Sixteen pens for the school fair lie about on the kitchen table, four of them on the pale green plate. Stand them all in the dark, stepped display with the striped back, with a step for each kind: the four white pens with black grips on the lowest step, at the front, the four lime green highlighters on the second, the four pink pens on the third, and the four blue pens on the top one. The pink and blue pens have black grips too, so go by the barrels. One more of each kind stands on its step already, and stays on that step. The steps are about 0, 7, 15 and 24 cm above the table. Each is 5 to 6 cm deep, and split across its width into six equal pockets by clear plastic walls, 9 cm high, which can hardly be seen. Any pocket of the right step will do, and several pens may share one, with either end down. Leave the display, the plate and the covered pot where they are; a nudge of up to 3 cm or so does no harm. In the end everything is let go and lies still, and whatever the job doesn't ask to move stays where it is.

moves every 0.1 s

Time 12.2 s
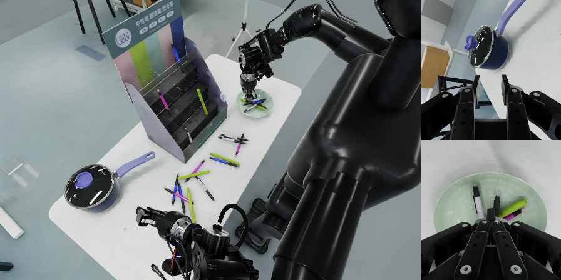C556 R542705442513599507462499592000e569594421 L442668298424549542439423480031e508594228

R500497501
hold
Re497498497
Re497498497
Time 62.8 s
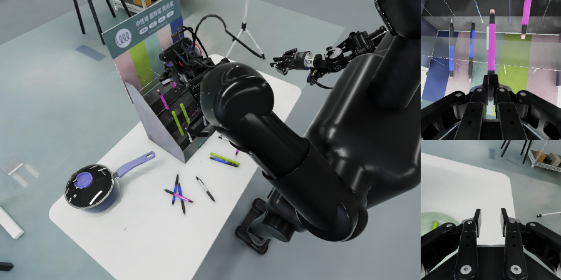C556 R567669468435549558552472581030e654595426 L457628407448546572575485564008e502562308

L497497517500511517493
L499505511499509513493
L502518504498505506493
L503525501
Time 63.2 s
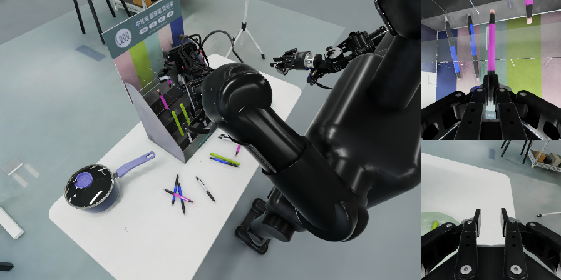C556 R567669468436549558552472581030e654595426 L456630410449538577583497556008e502566312

L504539499496500496493
L504549498494500492493
L504544498494500492493e488524503
L503537498495500493493e489522501
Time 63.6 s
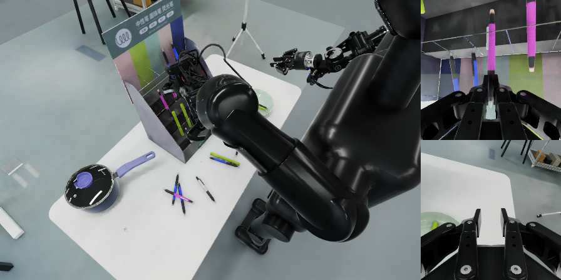C556 R567669468436549558552472581030e654595426 L458647410453548574583494556008e499573315

L501526498497500495493
L500520498498500497493
L502510501
L502505500
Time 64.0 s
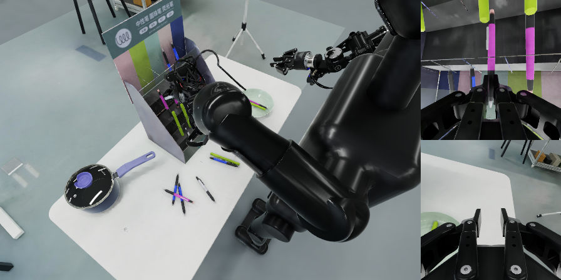C556 R567669468436549558552472581030e654595426 L458653409455552573582492556008e497577315

hold
hold
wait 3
L501501500499500500516
L500501500499500500516
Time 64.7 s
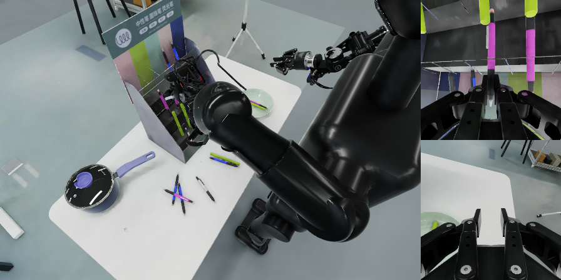C556 R567669468436549558552472581030e654595426 L458653409455552573582492556016e497577315

L500500501500500500512
hold
hold
hold
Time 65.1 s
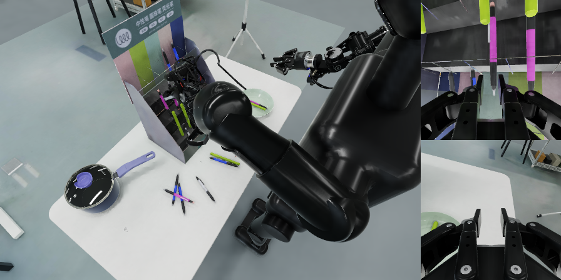C556 R567669468436549558552472581030e654595426 L458653409455552573582492556023e497576315

hold
L505491492
L510482484
L514496466491500494500
L519516451482500488500
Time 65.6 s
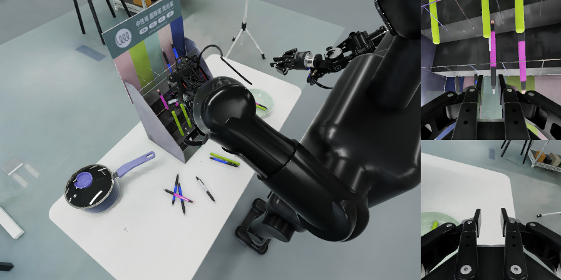C556 R567669468436549558552472581030e654595426 L465654399460562567582492556023e497570310

L516532449481500488509
L512541453483500490509
L513549452482499489506
L515551452482499489500
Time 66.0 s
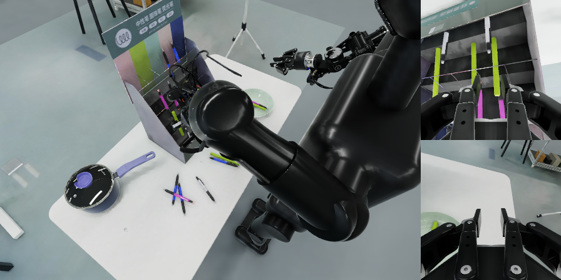C556 R567669468436549558552472581030e654595426 L471671379471583547581495558031e496570307

L515550453483500489500e489518497
L516551452483500489500e488521498
L514550452484499489500
L514551451483499489500
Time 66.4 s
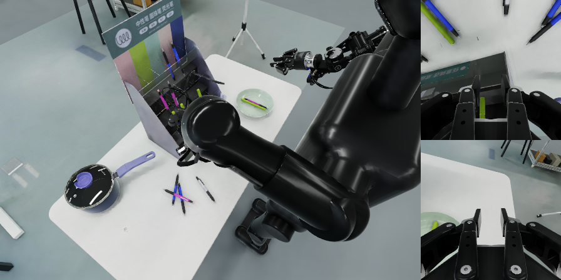C556 R567669468436549558552472581030e654595426 L477692359486596525580496560032e492578307

L515553453483500490500
L515554455483500490500
L512544467487500492500
L508534480491500495500
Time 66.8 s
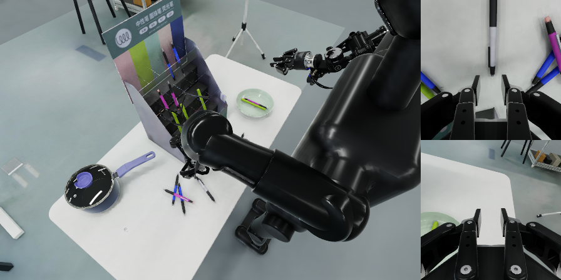C556 R567669468436549558552472581030e654595426 L482710343498600504579499561032e490591310

L504518492496501497500
L502507497e498508497
hold
hold
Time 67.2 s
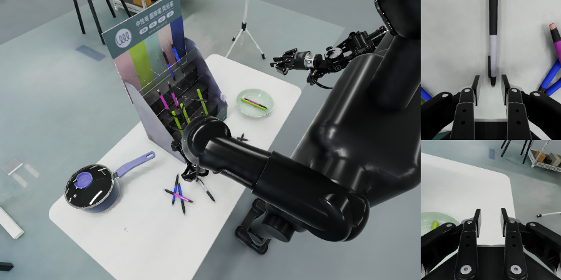C556 R567669468436549558552472581030e654595426 L483714342500600502580498560032e490595311

L498500499
L498499499
hold
hold
